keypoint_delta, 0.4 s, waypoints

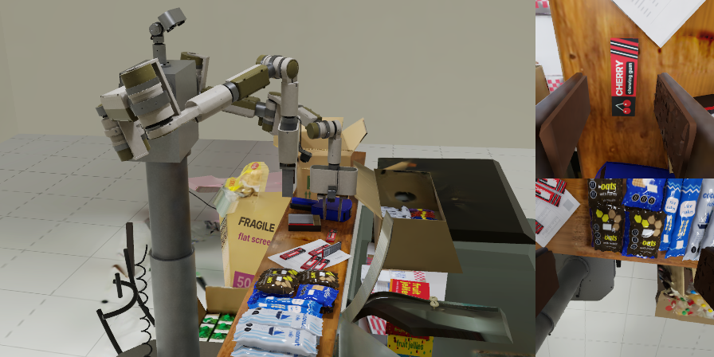R 54 531 1403, 0 100 1, -9 1 -100, 84. L 213 780 1780, 0 100 -1, -98 0 22, 40. Camera 865, 0 34 94, 100 0 0

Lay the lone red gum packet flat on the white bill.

R500500500500500500500500500 L502569499496500505504500500
